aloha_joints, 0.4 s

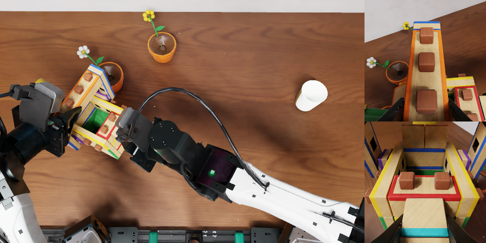R joints 62 86 62 -3 -1 -1, 227 159 257, 42 79 -45, 88 -47 0, 32. L joints 30 56 69 -62 48 40, 256 256 338, 77 -40 -50, -47 -88 -1, 31. Camera 24 31 901, 34 0 -94, 0 -100 0
[0.532, 0.985, 1.206, -1.078, 0.845, 0.703, 0.35, 1.088, 1.498, 1.090, -0.057, -0.013, -0.011, 0.35]

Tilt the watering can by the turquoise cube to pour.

[0.532, 0.988, 1.209, -1.089, 0.861, 0.694, 0.00, 1.088, 1.470, 1.126, -0.037, -0.004, -0.010, 0.34]
